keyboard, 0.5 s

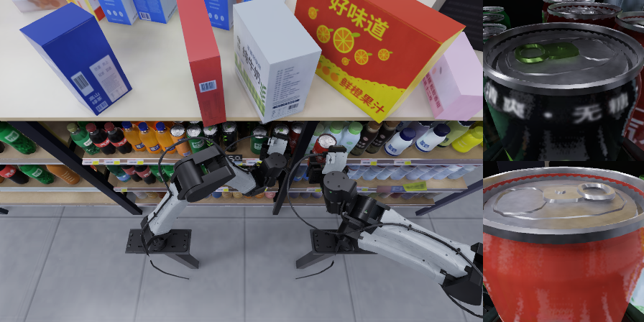R 245 678 388, -3 21 98, 100 -1 3, 57. L 137 787 509, 30 16 94, 95 -2 -30, 57. Camera 869, 0 88 47, 100 0 0

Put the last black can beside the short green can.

R> x14 L> a47 r39 s62 i2 q1 x14
